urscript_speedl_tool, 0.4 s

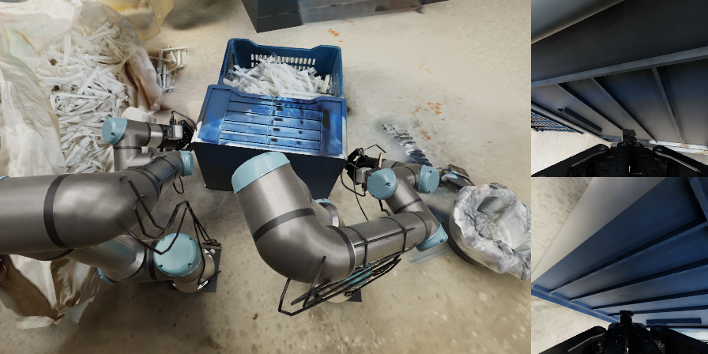R 298 859 544, -49 65 58, -8 -70 71, 0. L -220 846 626, 61 68 40, 7 46 -88, 0. Camera 1010, 2 87 49, 100 -2 0

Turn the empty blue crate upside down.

speedl(in_tool([0.008, 0.001, 0.004, 0.00, 0.00, 0.00]), a=5) # right
rq_move(255) # right
speedl(in_tool([0.007, 0.001, 0.004, 0.00, 0.00, 0.00]), a=5) # left
rq_move(255) # left
